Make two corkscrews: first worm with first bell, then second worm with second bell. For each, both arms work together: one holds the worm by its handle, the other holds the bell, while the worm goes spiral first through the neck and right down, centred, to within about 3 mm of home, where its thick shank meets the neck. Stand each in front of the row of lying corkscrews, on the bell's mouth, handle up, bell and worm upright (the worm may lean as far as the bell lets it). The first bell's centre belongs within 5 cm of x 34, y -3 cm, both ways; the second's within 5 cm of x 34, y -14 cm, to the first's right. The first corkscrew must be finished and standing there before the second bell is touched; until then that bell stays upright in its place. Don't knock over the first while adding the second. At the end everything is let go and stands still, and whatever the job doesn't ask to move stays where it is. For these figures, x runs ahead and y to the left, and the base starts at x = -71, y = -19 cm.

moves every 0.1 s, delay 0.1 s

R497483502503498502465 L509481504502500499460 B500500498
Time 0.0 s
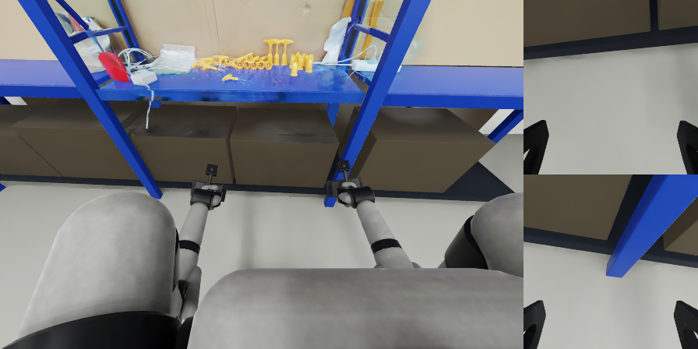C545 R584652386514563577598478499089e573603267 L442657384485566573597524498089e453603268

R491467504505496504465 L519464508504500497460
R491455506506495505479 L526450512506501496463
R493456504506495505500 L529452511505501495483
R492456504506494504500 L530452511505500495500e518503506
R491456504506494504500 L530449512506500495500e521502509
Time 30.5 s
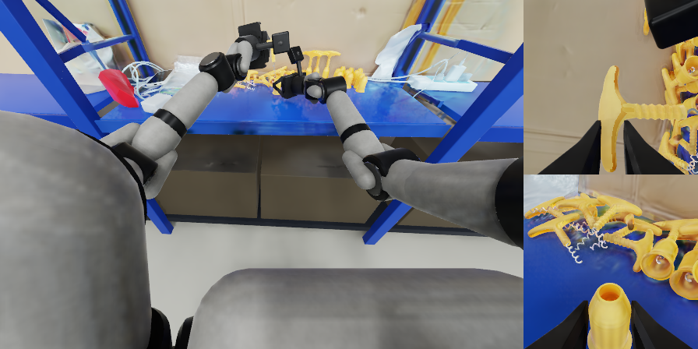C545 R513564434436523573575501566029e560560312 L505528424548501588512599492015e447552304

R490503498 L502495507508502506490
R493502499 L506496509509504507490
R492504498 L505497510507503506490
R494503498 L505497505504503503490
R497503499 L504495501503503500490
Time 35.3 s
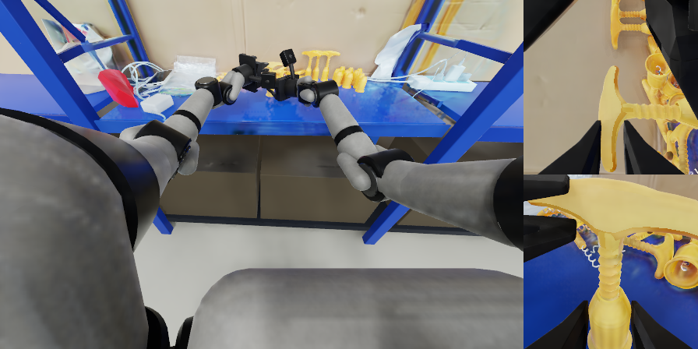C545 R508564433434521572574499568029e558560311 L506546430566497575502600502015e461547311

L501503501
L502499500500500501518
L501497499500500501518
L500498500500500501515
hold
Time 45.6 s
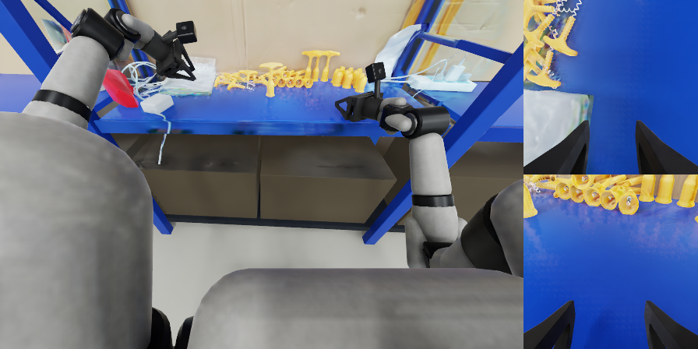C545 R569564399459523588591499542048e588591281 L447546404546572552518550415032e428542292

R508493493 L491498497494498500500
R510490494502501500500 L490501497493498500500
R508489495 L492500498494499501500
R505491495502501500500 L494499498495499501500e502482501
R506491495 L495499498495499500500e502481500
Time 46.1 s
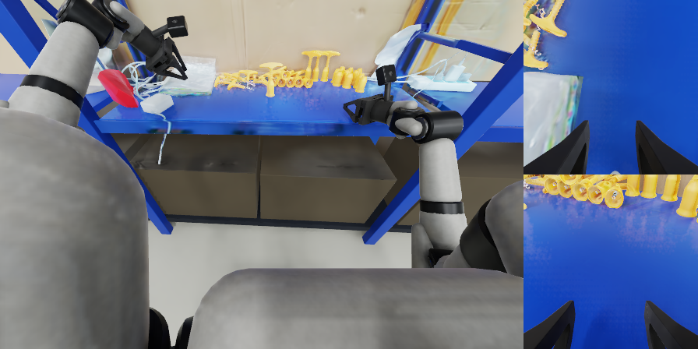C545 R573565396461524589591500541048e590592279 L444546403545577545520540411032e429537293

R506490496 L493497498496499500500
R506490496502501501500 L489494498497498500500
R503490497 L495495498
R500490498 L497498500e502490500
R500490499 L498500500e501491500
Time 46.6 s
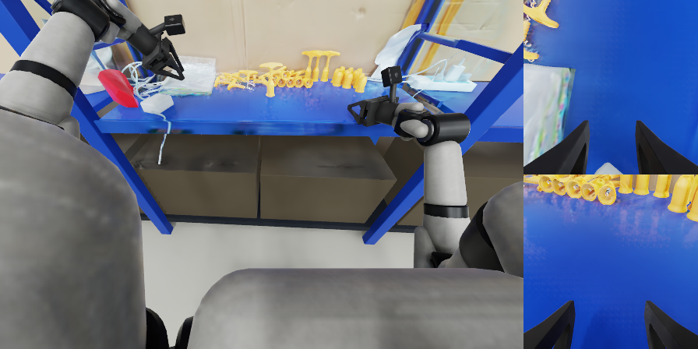C545 R575566395462524589592500539048e590593277 L441546402544580541522535409032e430532293

R500489499 L499498500
R500489499 L497496500
R500489499 L498497501
R499492500 L499498500
R499494500
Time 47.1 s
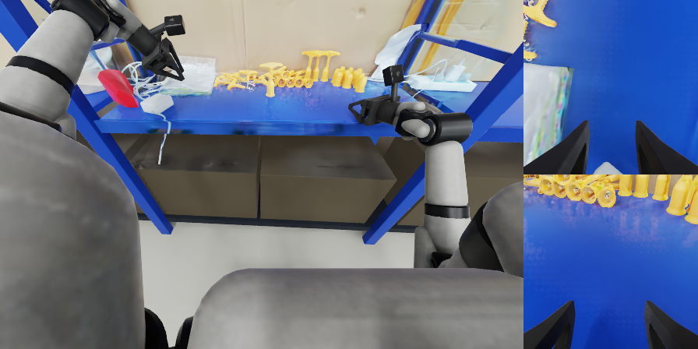C545 R575564395462523590592500539048e590593277 L441546402544580541521535409032e430531293

R499496500
R500497500
R500498500
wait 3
B505502497
B509503494
B514504491
B517505491
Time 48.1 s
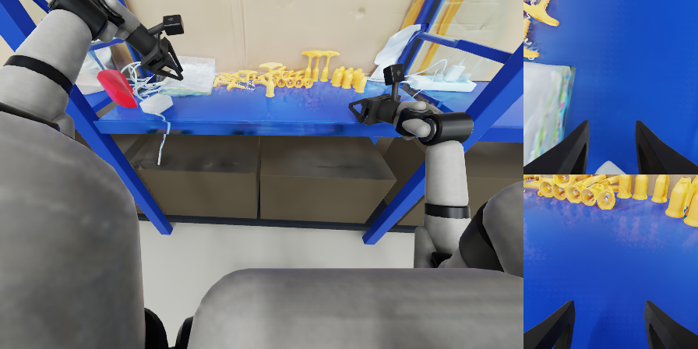C545 R576564395462523590592500539048e590593278 L441546403544579541521535409032e430530294

B518505490
B519505490
B519505490
B519506490
B518506490
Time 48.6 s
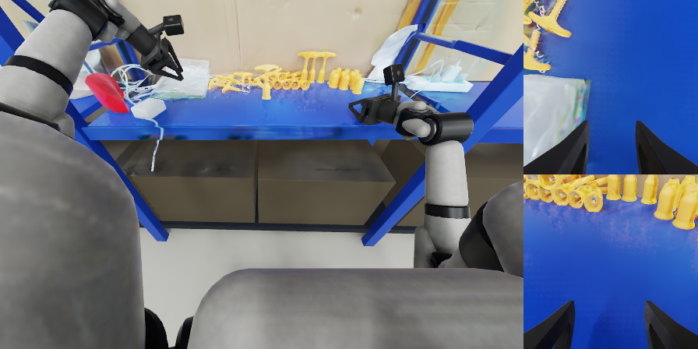C545 R575566395462523590592500539048e589595278 L440548403544580541521535409032e429533294

B518506490
B518505490
B518505490
B518505490
B518505490
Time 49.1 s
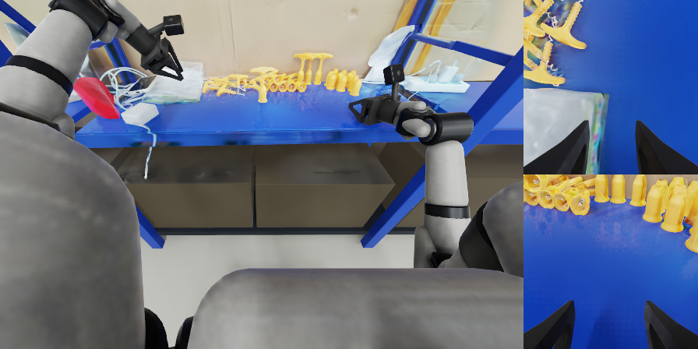C545 R573564393463523590593500538048e586593276 L438546402545580541521535409032e426531293

B518506490
B519506490
B519506490
B519506490
B519505490
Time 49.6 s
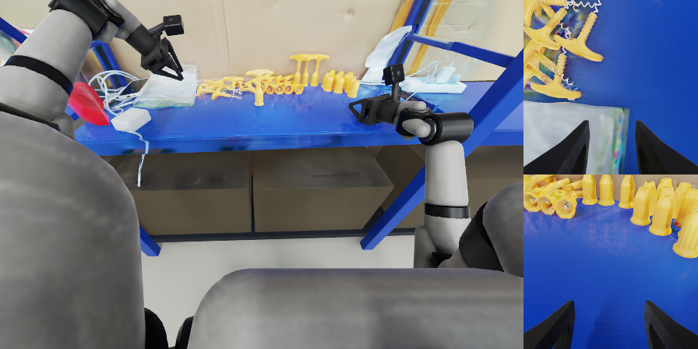C546 R574565393463523590593500538048e587594276 L440547402545580541520535409032e427531293

B518505490
B518505490
B518505490
B518506490
B518506490
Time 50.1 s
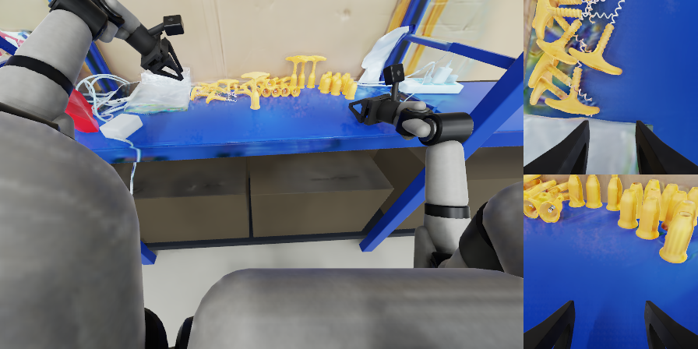C546 R575566390463523590592500538048e589595273 L441548399545580541521535409032e429532290

B518506490
B519506490
B519505490
B519505490
B518505490
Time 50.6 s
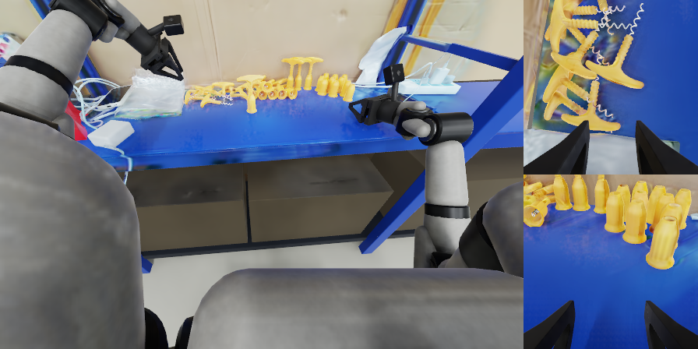C545 R575566393464523590593500537048e587595275 L440548402545580541520535409032e427532293

B518506490
B518506490
B518506490
B518505490
B518505490
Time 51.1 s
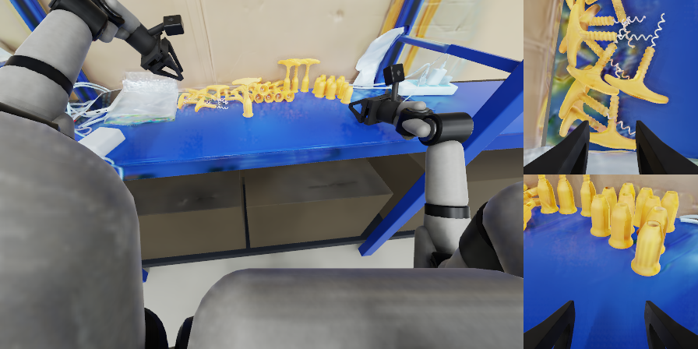C545 R577566394463523590592500538048e591595276 L443548403545580541521535409032e431533293

B518505490
B518506490
B519506490
B519506490
B519506490
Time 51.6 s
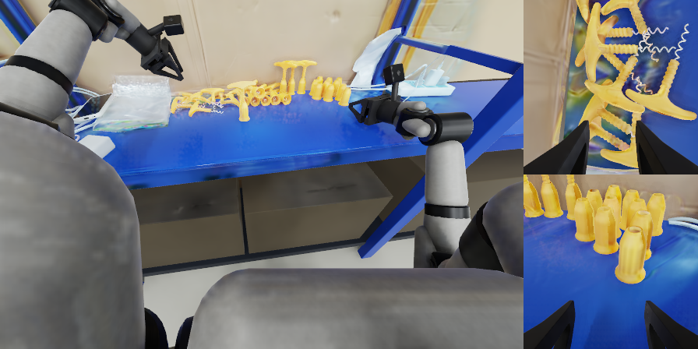C545 R574563396463523590592500538048e587592278 L439545404545580541521535409032e427530295

B518506490
B518505489
B518505490
B513504493
B509503496
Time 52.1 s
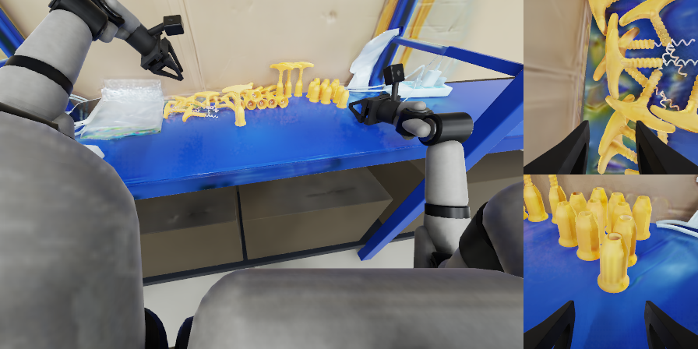C545 R577562394463523590593500538048e591591277 L443544403545580541521535409032e430528293

hold
hold
hold
hold
R498500504 L505510503499500500500
R496501507 L510519506
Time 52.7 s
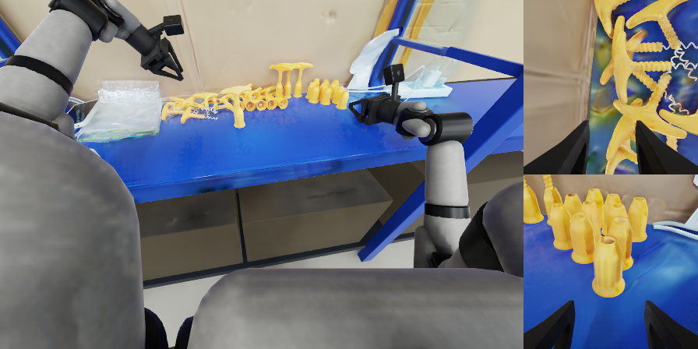C545 R571566393461523589592500540048e587595276 L437548399544579542523536409032e427533290

R496501506 L509517504
R498499506 L508521503498499500500
R499499507 L507517504e501500501
R497499507 L510516504e502499501
R499498505 L506510502
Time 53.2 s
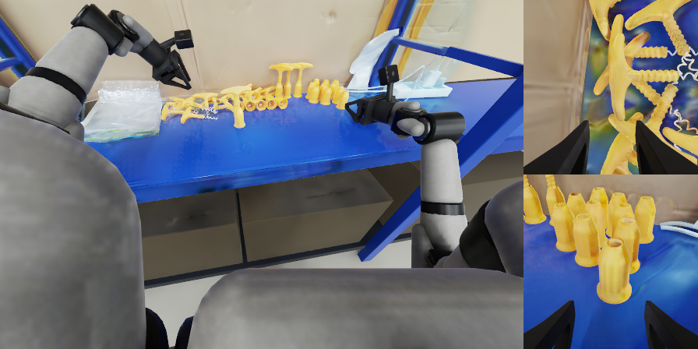C545 R569567395460523589591501541048e586594277 L442558401543580541523534409032e427535291

R499498507 L502505503
R499499508 L503507503
R498499508 L504508504
R499498508 L504508504
R498498508 L503508504
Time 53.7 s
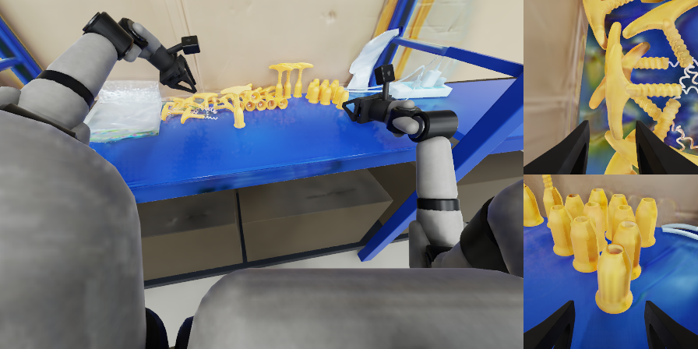C545 R568567398460523589591501541048e585593279 L443559403544580542523535409032e428535291

R498498508 L503508503
R499498506 L502507503
R500498504 L501505501
R501498502 L500504500
R501499502 L500502500
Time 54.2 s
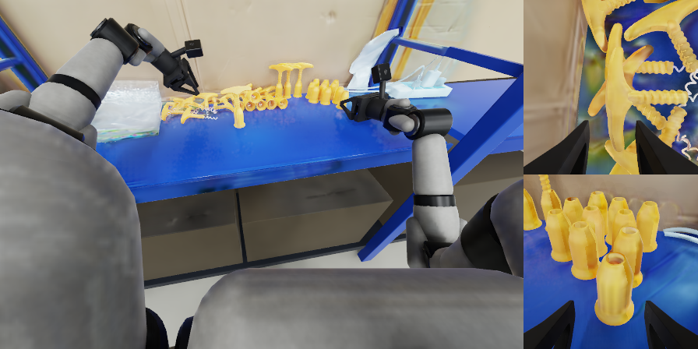C545 R567567400460523589591501541048e585593280 L444561404544579542524535409032e429536292

R501498502 L499503500
R501499502 L499503500
hold
hold
hold
hold
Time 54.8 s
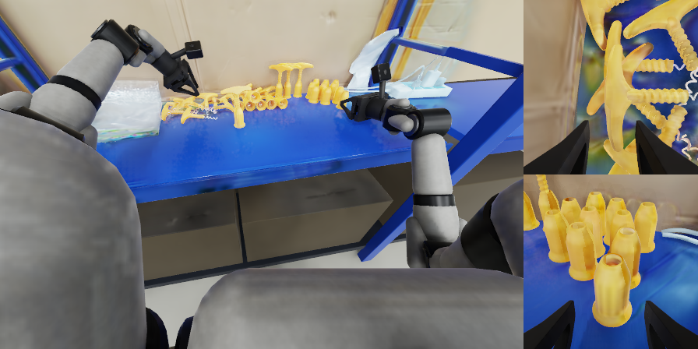C545 R567567400461522589591500540048e585592281 L444561404544580542524535409032e429537292

hold
R498499505500500499500 L502502501
R497499508 L502505501
R497498509 L502506501
R499497506 L501505500
R498499506 L502503501
R498499506 L502503502
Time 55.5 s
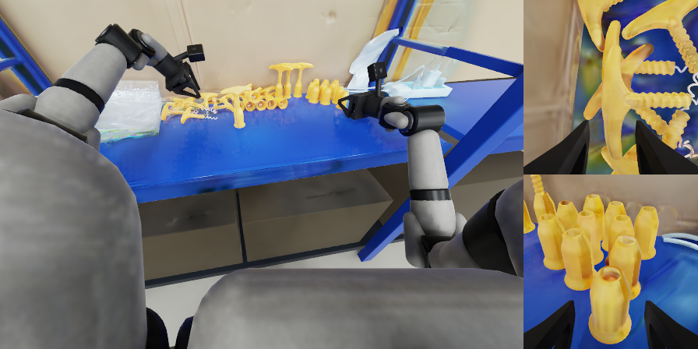C545 R566567404461523589591499540048e584591283 L445564404544580542523535409032e429537293

R498499507 L503504503
R498498506 L502504502
R498498504500501500462 L500502501499499500469
R499498501500500500462 L499501500499499500469
R500500500500500500475 L500500500499500500483
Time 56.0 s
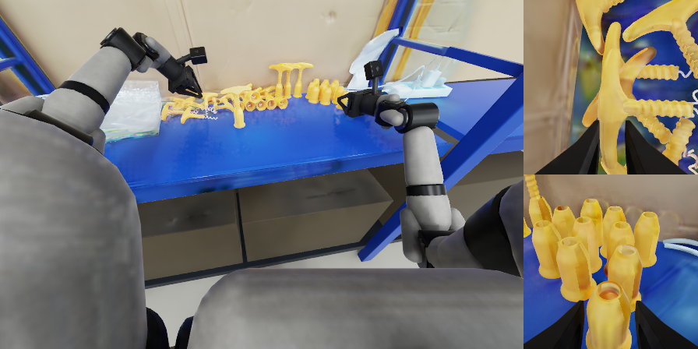C545 R565567406461523589592499540030e583590285 L446565405544580542523535409017e430538293

R500500499500500500481 L499500500500500500484
R500500499500500500481 L499500500500499500484
R500500499500500500481
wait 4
R503496494 L499494504505500502490
R506493488 L499487509511500503490
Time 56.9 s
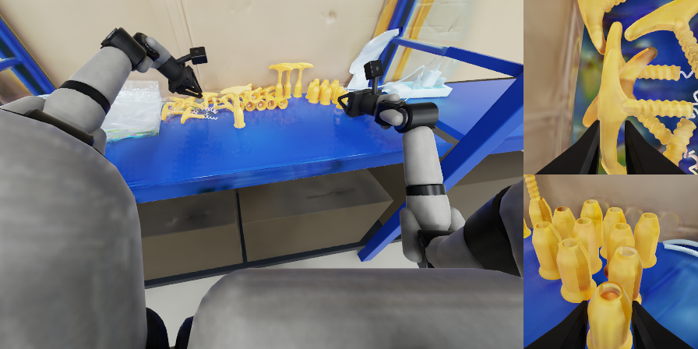C545 R564566406461522590592499540030e584590284 L446565406543579544524537410017e429538293

R501492483500498500490 L498480508516500504490
R496495481499496500490 L497476505519500504490
R482499484498492500490 L497474501520501504490
R476501488499491500490 L497475499519500504490
R473502490499491500490 L499469496518501504490
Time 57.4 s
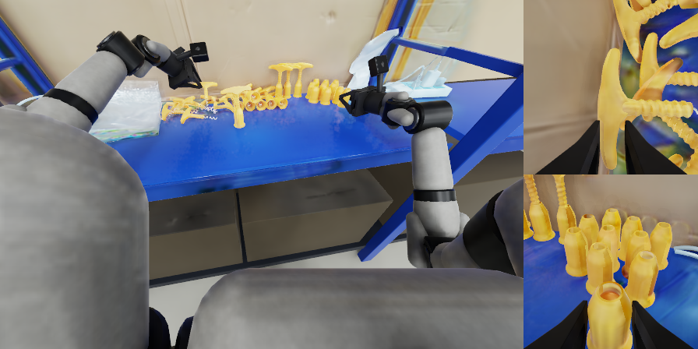C545 R561562399455521587589498546030e585591282 L446557409537565566520564426017e423540287

R470503490499490501490 L501460493518501503490
R481501493499493501490 L500464494513501502490
R483501494499494500490 L500464493511501502490
R481501493499494500490 L504459493513502502490
R477499492500493500490 L506453491515502502490
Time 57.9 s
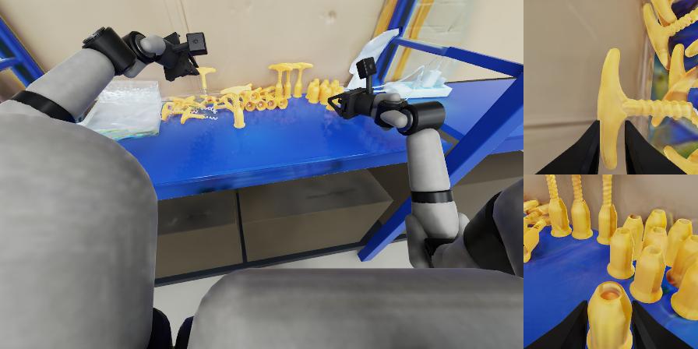C545 R550564396445522581583499556030e586591282 L448543406536551578515579441017e418540280

R486498494500495500490 L502467494509501501490
R485499494500495500490 L512476493509501501490
R480500493500493500490 L525477491512502502490
R477499492500492500490 L529476490512503502490
R480498493500493500490 L527481492511501502490
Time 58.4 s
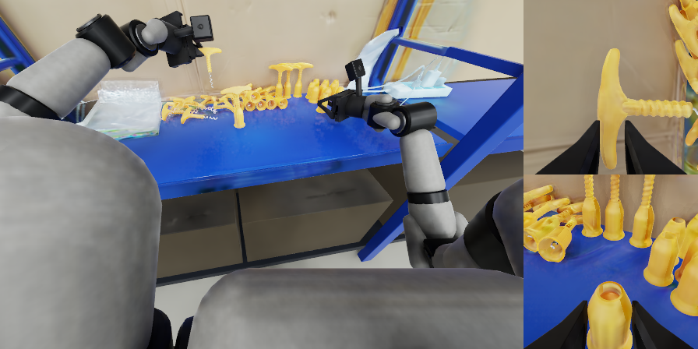C545 R542565393438523575577499564030e585591282 L457531402538536585512589457017e416539277

R480497493500493501490 L529486493511500502490
R477496492500492501490 L536489491511502502490
R486495495501495500490 L521491495507501502490
R486495495501495500490 L523490495507502501490
R482496494501494500490 L529487494510501502490e505510507
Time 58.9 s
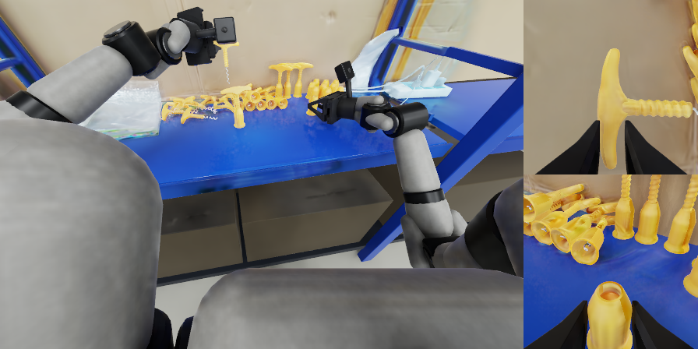C545 R535565390432523570571499570030e585591282 L468528400536525590509595470017e416541278

R477497492500492500490 L541486490512503502490
R486497495500495500490 L526491493507502500490
R487496495501496500490 L522494491505502500490
R482497494500494500490 L526492486507502501490
R478498493500492500490e503493504 L536493481508504501490
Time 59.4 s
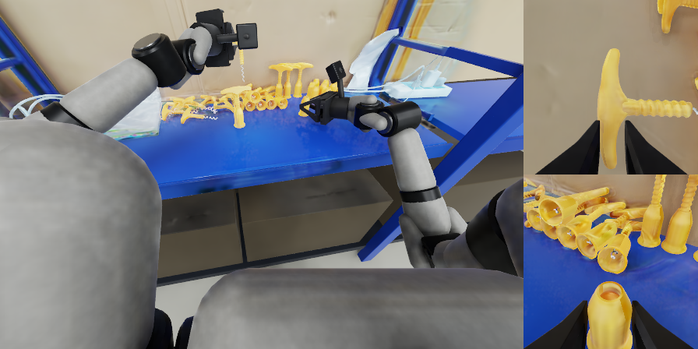C545 R526565387426524563565499576030e585590283 L483526396539514591505598482017e418544280

R480496494501493501490 L533495479507503501490
R483500494500494500490 L530496478507502501490
R482502493499494500490 L531497477506503500490
R484503494500496500490 L530497478506503500490
R487505496 L529496478506503500490
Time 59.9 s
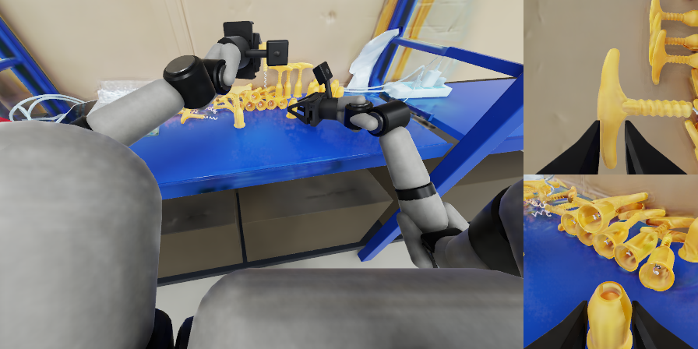C545 R517565384420523555557499582030e585589284 L499528385542507590503600491017e420547281

R490507496500498501490 L526495480505503500490e503493503
R494505497 L522497488505502500490e505492505
R495506498 L517495493505500501490
R495506498 L515494496504500501490
R496503499 L513495496503500500490
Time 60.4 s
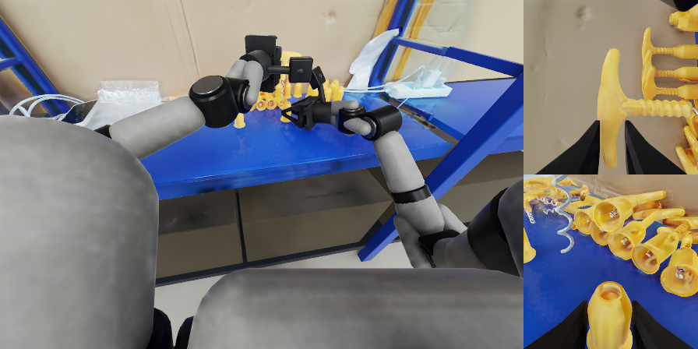C545 R514567383419522554555498584030e585589284 L509531380544503590502600496017e422547283

R499503499 L508493498
R499503499 L504496500e502491503
R499503499 L501498500502498500490e502490502
R499503499 L499500502501497500490
R499504499 L500499502502498500490
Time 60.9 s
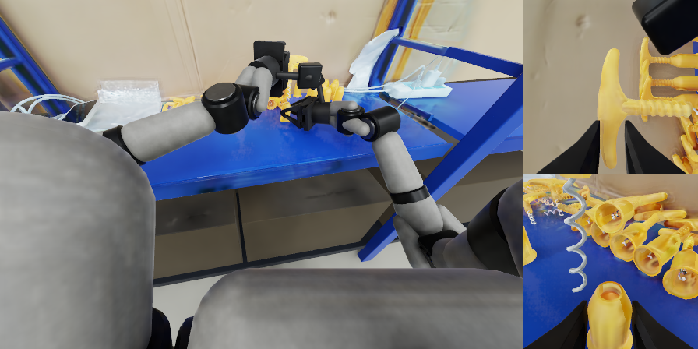C545 R514567383419522554555498584030e584590284 L511533379543502590503600496017e423546285

R499503499 L501499502502498500490
R499503499 L501500501
R499502499 L501497501e502492502
Re504497500 L500494501e501491501
Re504496500 L499492501
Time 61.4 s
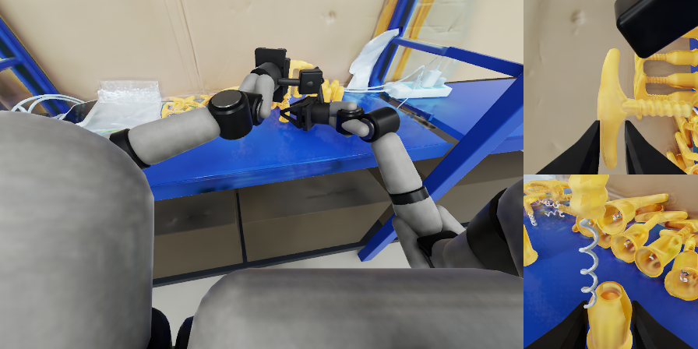C545 R513567383419521554555498583030e584590283 L512535379542501591503600497017e424546285

R502501500 L499491501
R502501501 L499493501
L499493501
R501501501 L499495501
L500496501
